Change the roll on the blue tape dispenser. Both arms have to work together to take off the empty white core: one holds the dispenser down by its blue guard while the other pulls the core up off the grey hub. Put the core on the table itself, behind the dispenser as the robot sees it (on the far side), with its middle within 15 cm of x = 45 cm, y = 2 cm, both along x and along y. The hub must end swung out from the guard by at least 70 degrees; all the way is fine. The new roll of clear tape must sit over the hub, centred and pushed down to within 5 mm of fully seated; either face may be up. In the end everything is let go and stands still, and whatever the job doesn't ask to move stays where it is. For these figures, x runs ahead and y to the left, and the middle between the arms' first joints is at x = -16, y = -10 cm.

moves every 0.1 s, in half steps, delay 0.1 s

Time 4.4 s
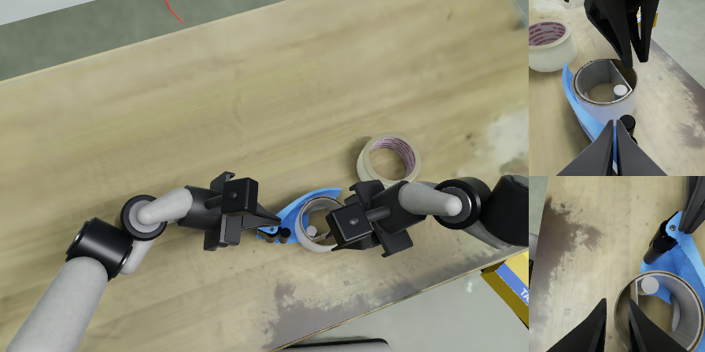C571 R530665278441577475462500592016e626598237 L510664286591541494494500400002e450600212

R498516496 L498518494500498502500
R498516496 L496514496
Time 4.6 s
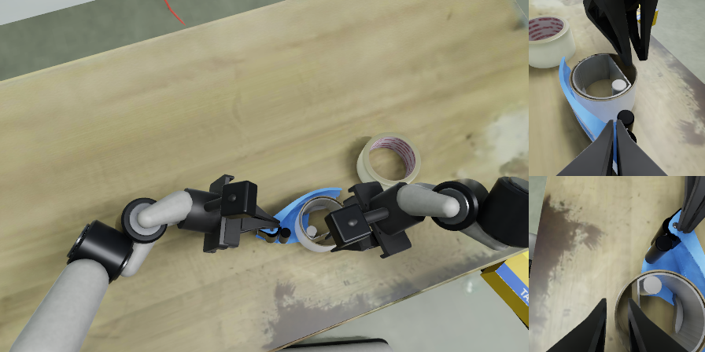C571 R530666278441577475461500592016e626598237 L511665285591541494494500400003e450600212

R496516496 L496514496
R498512496 L494512498
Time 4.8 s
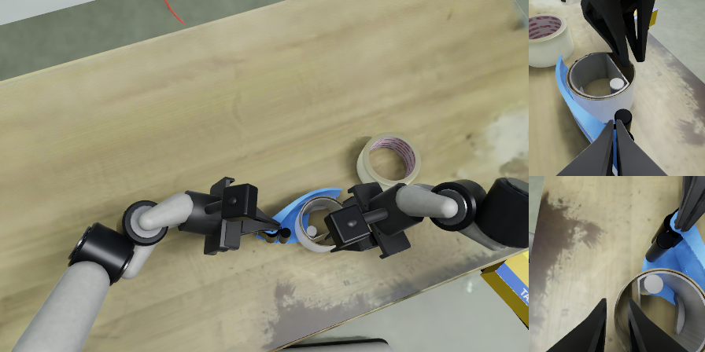C571 R530667278441577475461500592016e626599237 L511665285591541494494501400003e450600212

R498512496 L494516498500496502500
R498512496 L494520496
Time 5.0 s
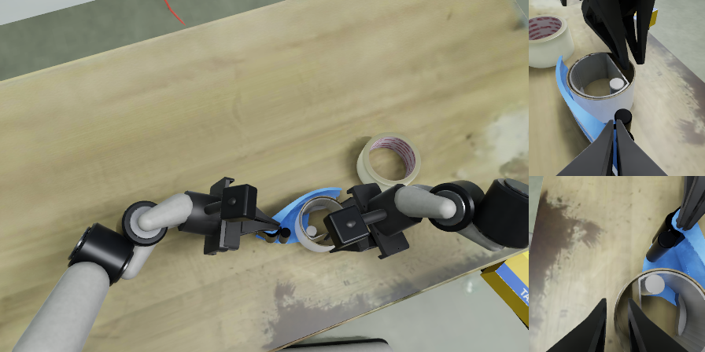C571 R530668278441577475461500592016e625599237 L511665285591541495494501400003e450601212

R498514496 L494522494
R496514496 L492526493498496504500
